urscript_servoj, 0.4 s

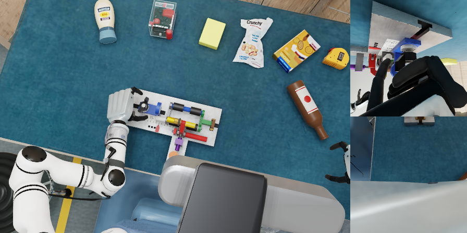R joints 31 -37 -14 -105 -77 59 25, 333 -422 191, 4 57 -82, 100 -6 0, 71, tips -32 60 139, -36 144 137, -30 80 72, -46 83 67, -64 89 60. L joints -42 -107 -20 -98 25 88 35, 415 158 63, 35 -72 -60, 91 43 1, 72, tips 36 59 138, 39 144 136, 32 81 71, 49 85 65, 65 90 57. Camera 194 1 1125, 19 4 -98, 20 -98 0
servoj([0.5401, -0.6527, -0.2449, -1.8337, -1.3371, 1.0368, 0.4285]) # right
rq_move(67) # right
set_thumb([-0.032, 0.060, 0.139]) # right
set_index([-0.036, 0.144, 0.137]) # right
set_middle([-0.030, 0.080, 0.072]) # right
set_ring([-0.046, 0.083, 0.067]) # right
set_little([-0.064, 0.089, 0.060]) # right
servoj([-0.7271, -1.8702, -0.3555, -1.7138, 0.4388, 1.5438, 0.6105]) # left
rq_move(64) # left
set_thumb([0.036, 0.059, 0.138]) # left
set_index([0.039, 0.144, 0.136]) # left
set_middle([0.032, 0.081, 0.071]) # left
set_ring([0.049, 0.085, 0.065]) # left
set_little([0.065, 0.090, 0.057]) # left

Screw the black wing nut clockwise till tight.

rq_move(55) # right
servoj([-1.0976, -2.1948, -0.7670, -1.3346, 0.0992, 1.9058, 0.9366]) # left
rq_move(128) # left
set_thumb([0.035, 0.067, 0.137]) # left
set_index([0.039, 0.134, 0.135]) # left
